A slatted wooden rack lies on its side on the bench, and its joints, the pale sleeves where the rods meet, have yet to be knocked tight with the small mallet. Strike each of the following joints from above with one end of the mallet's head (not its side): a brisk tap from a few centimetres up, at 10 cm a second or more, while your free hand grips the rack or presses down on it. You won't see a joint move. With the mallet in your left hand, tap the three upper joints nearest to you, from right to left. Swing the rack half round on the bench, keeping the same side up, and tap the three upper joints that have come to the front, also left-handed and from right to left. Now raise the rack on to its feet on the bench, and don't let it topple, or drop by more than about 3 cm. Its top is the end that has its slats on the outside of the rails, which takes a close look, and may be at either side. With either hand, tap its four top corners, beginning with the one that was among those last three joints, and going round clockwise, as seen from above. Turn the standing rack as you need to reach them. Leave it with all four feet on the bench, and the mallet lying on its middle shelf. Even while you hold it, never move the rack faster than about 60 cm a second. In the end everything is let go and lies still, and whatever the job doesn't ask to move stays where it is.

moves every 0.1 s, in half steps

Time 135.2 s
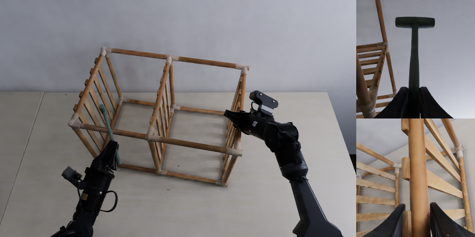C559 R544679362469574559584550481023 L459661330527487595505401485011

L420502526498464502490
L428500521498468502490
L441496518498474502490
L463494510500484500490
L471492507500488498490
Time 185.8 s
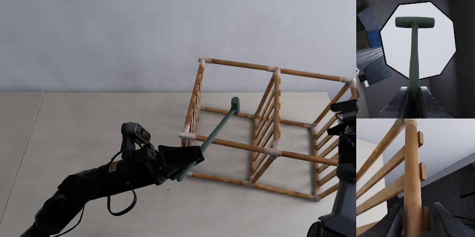C559 R642680359559556558577439481030 L512605294596476517479404484012

R505502506
R504504504500502500470
R504502502500502500469
R502502500500502500475
R502502500500502500475
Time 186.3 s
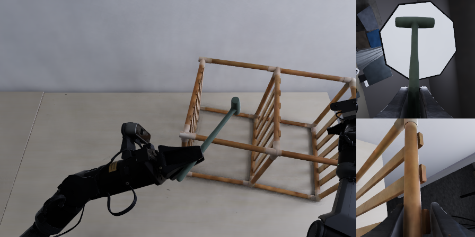C559 R643680359559556558576438481025 L512605294596476517479404484012

R502502500500500500475
R501480494500500496490
R499458490499500492490
R494430482499500486490
R492404475500498480490
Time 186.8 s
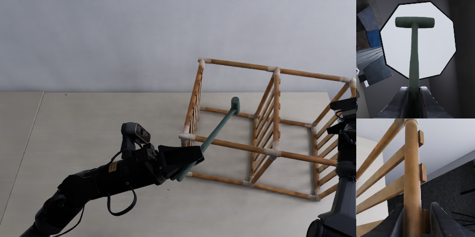C559 R642679359560558555577439481025 L512605294596476517479404484012

R489382471502496474490
R489364467501496468490
R484352461503496464490
R482348457502496462490
R480348456502494462490
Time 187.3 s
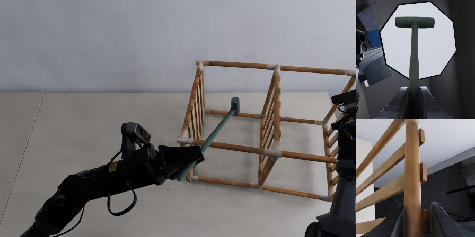C559 R640665356566554553570430484025 L512605294596476517479404484012

R480346454502494460490
R479346452502494460490
R479346450502494458490
R481346448502494458490
R483346443502494456490
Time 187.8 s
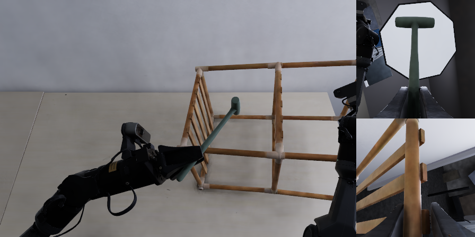C559 R637648352572545552559420488025 L512605294596476517479404484012

R486348439502496456490
R490350435500496454490
R491350429500498452490
R495352426500498452490
R493354424497500450490
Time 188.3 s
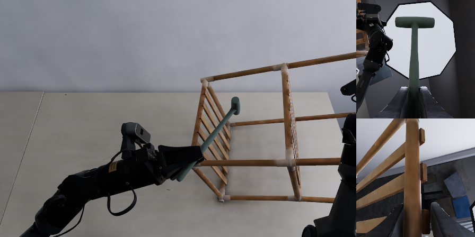C559 R637631345579533552543410492025 L512605294596476517479404484012

R493356422497500448490
R487360425497502446490
R481366429497502444490
R466372439497502442490
R455376448494502440490
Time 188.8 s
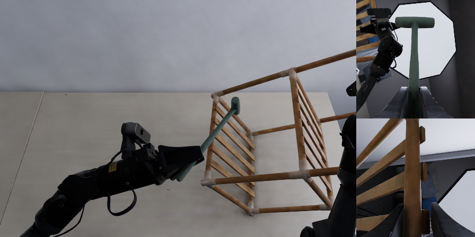C559 R635616340585517551521402497025 L512605294596476517479404484012

R465394453497502450490
R480412456500502460490
R494428454501502470490
R496436456502502476490
R496438460504500478490
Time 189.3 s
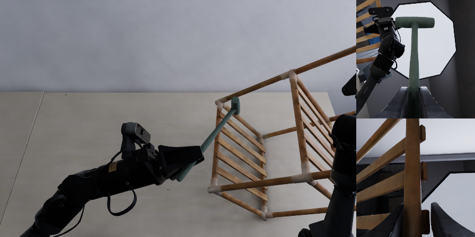C559 R632611339586509550511401499025 L512605294596476517479404484012

R494440460504500478490
R497444464504500480490
R497454470505500486490
R496470480507498493490
R497486494510498501490
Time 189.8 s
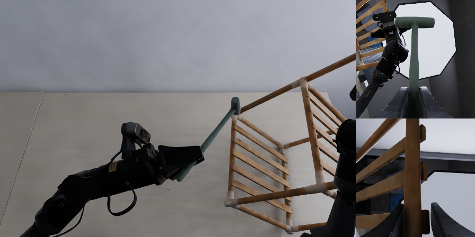C559 R633604334587500549498400504025 L512605294596476517479404484012

R494496503513496507490
R493498507513494509490
R493500509511494507490
R495500507506496503490
R496500504
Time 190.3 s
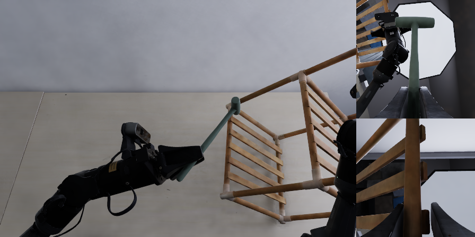C559 R633603334587500550501400497025 L512605294596476517479404484012

hold
hold
hold
hold
hold
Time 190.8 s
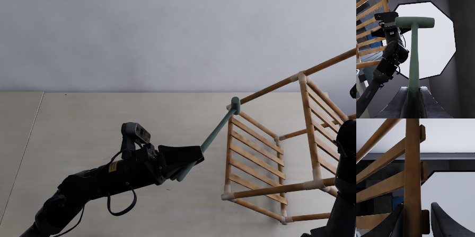C559 R632603334587499550500400498025 L512605294596476517479404484012

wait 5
R491496511500494498490
R482492524499486494490
R470482543501476486490
R458474562500466478490
R450474571502460476490
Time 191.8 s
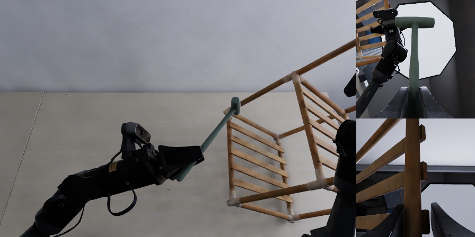C559 R629602341580495560495400498025 L512605294596476517479404484012

R447478573502458474490
R448482569504460474490
R450484563504462474490
R451482557505462471490
R451478553507464471490
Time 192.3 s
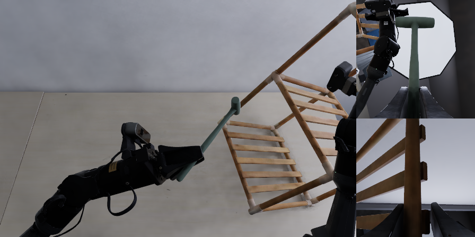C559 R620602356560485579484401494025 L512605294596476517479404484012

R454476544509466471490
R457472538512470473490
R465472531512476475490
R468474527512480477490
R481484516510488483490
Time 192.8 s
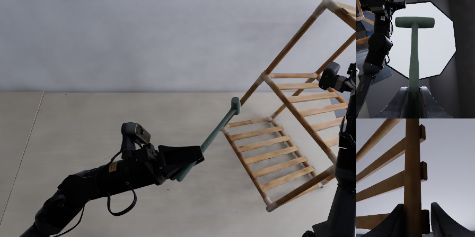C559 R614603365543478587478403487025 L512605294596476517479404484012

R492494505509496485490
R498500498507500487490
R502506496505502489490
R504510500501502490490
R505518506499502492490
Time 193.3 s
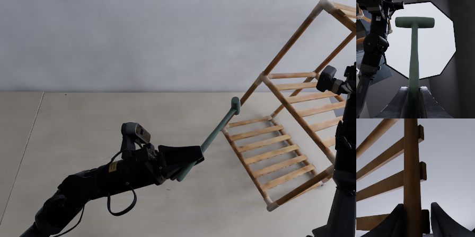C559 R613603365541473587474405483025 L512605294596476517479404484012

R505522510497502494490
R507528513
R510532517494500499490
R510538519492500501490
R512540519490502501490
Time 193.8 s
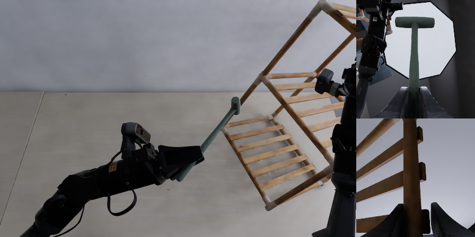C559 R612603364539469587470407480025 L512605294596476517479404484012

R516538519490502503490
R520538518490504505490
R520538520488504505490
R522538518488504505490
R522538518488506505490
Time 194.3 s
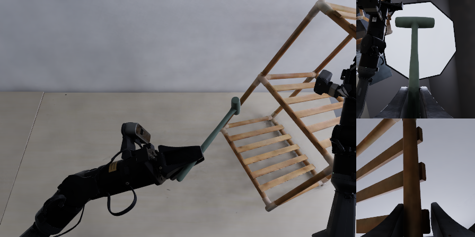C559 R611603364538469587470407479025 L512605294596476517479404484012

R524536518488506505490
R524534518490506505490
R522534516490506505490
R520532516490506505490
R518530516490504505490
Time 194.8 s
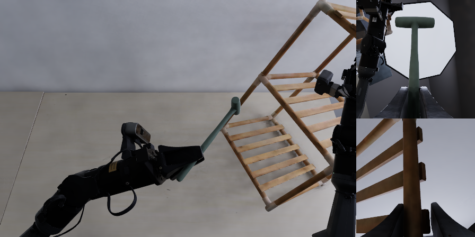C559 R612603364538468587470407479025 L512605294596476517479404484012

R515530515490504505490
R515528515490504503490
R515528513492504503490
R513524513492504503490
R511524513492504503490
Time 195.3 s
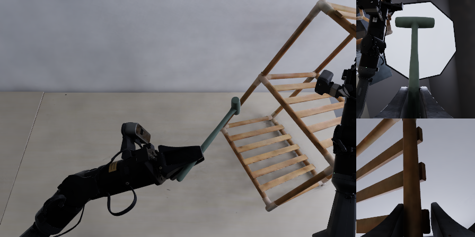C559 R612603364538468587470407479025 L512605294596476517479404484012

R511524511492504503490
R511522511492504503490
R511522511494502503490
R511522511494502503490
R509520509494502503490
R509520511494502503490
R509520509494504503490
R509520509494504503490
R509520511494502503490
R507520511494502503490
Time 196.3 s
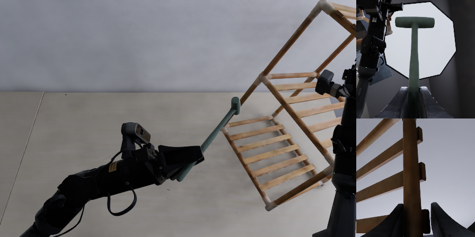C559 R612603364538468587470407479025 L512605294596476517479404484012

R507520511494502503490
R507520511494502503490
R507520511494502503490
R501520506494500501490
R492518501496500496490
R488520497495500494490
R486524495493498493490
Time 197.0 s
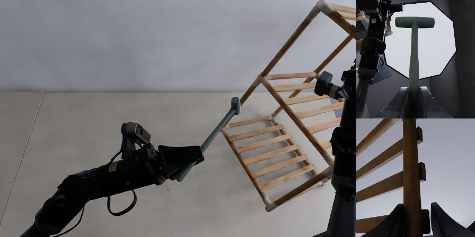C559 R611603363537467587469407478025 L512605294596476517479404484012

R469528489491498495490
R450532483490496497490
R440536478488498499490
R439536470488500503490
R446536465491502507490
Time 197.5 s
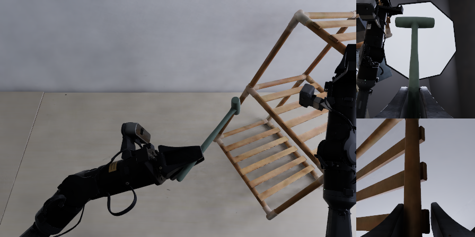C559 R598605358531469590466408480025 L512605294596476517479404484012

R441538467491498509490
R441540469491498511490
R439542470491498513490
R437544470491498515490
R435546472491496515490
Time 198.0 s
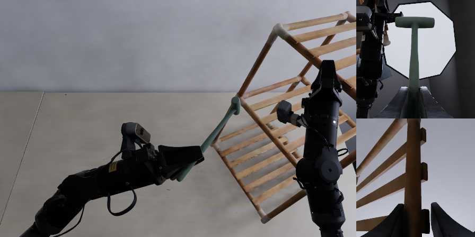C559 R585609350530472591467407482025 L512605294596476517479404484012

R435548472491496515490
R433550474491496515490
R433550474491496515490
R431550474493494515490
R429552474493494515490
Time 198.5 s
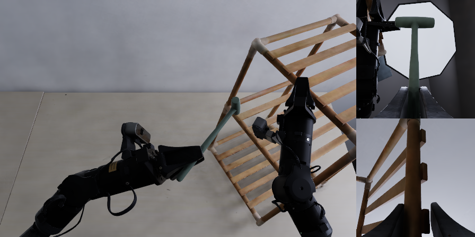C559 R571615343529475592470406484025 L512605294596476517479404484012

R429554474493494515490
R433552476493496515490
R444548479493496513490
R454542482493496513490
R473532488495498511490
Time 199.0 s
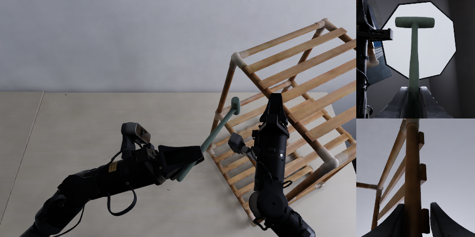C559 R558622338527477594472405485024 L512605294596476517479404484012

R479528490495500511490
R483528492495500511490
R483526492495500511490
R487524491497500508490
R491522491497500508490
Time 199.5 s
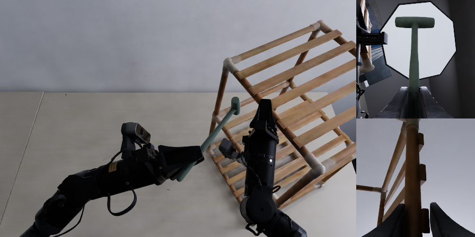C559 R554625337526478594472405485024 L512605294596476517479404484012

R491520491495500511490
R491520491495500511490
R493518493495500511490
R499514494497500510490
R504512496497500510490
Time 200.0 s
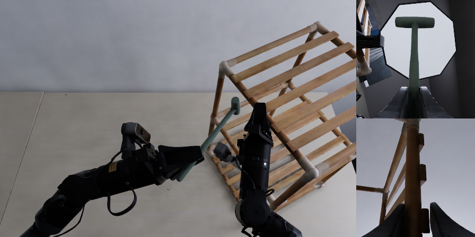C559 R551626336526478594472405485024 L512605294596476517479404484012

R506510495497500510490
R506510495497500510490
R506510497497500510490
R506508497497500510490
R508506497497500510490
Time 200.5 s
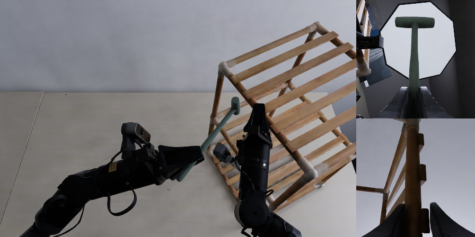C559 R551627336525478594472405485024 L512605294596476517479404484012

R508506497497502508490
R508504499499502508490
R508504499499502506490
R508502499499502506490
R508502499
R508502499
R508502499
R508502499
R508502499498502504517
